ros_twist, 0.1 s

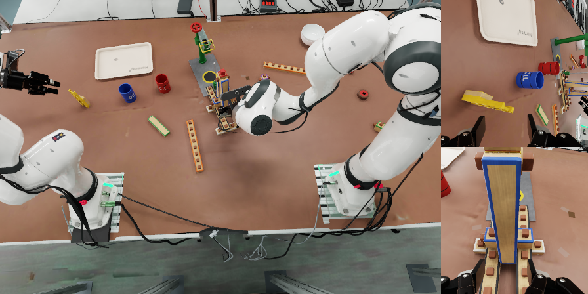R 323 -51 113, 67 22 -71, 31 -95 0, 58. L 427 687 160, 14 -77 -62, -1 -63 78, 57. Camera -257 11 1030, 39 -1 -92, -5 -100 -1

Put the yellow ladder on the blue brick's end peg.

right_twist: {linear: {x: 0.000, y: 0.000, z: 0.000}, angular: {x: 0.00, y: 0.00, z: 0.00}}
right_gripper: {position: 0.057}
left_twist: {linear: {x: 0.000, y: 0.000, z: 0.000}, angular: {x: 0.02, y: 0.03, z: 0.00}}
left_gripper: {position: 0.057}
